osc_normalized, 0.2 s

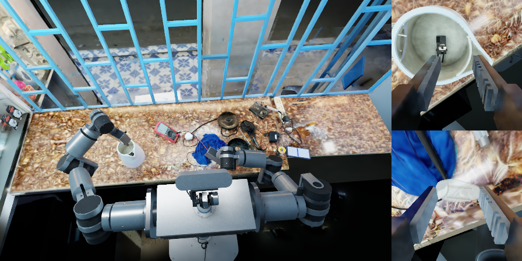R 336 -94 72, 15 15 -98, -53 -82 -21, 33. L 424 413 235, -2 -13 -99, -57 -81 12, 27. Camera -110 17 1332, 47 -1 -88, -6 -100 -2

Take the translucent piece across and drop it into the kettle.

[0.115, 0.132, 0.079, 0.047, -0.151, 0.286, 0.44, 0.000, 0.000, 0.000, 0.000, 0.000, 0.000, 0.34]
